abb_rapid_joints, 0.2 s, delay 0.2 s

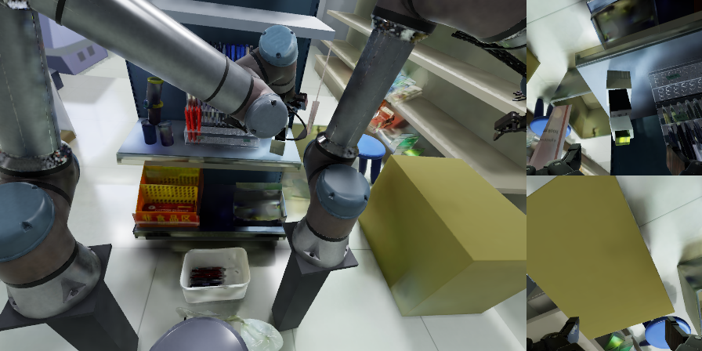R joints -14 -83 102 -122 -65 -63, 97 -925 252, 36 -31 -88, 61 79 -3, 87. L joints 8 -78 111 -152 -56 -43, 361 -267 236, 61 -34 -71, 49 87 0, 87. Camera -339 5 566, 73 -25 -64, -23 -97 12
T_ROB_R: MoveAbsJ [-14.0,-83.0,101.9,-122.3,-65.2,-63.0], vmax, fine, tool0;
T_ROB_R: g_MoveTo 87.3;
T_ROB_L: MoveAbsJ [7.6,-78.3,110.7,-152.4,-55.7,-43.2], vmax, fine, tool0;
T_ROB_L: g_MoveTo 87.4;

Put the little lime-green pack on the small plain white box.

T_ROB_R: g_MoveTo 87.4;
T_ROB_L: MoveAbsJ [7.6,-78.6,110.8,-152.4,-55.7,-43.4], vmax, fine, tool0;
T_ROB_L: g_MoveTo 87.6;
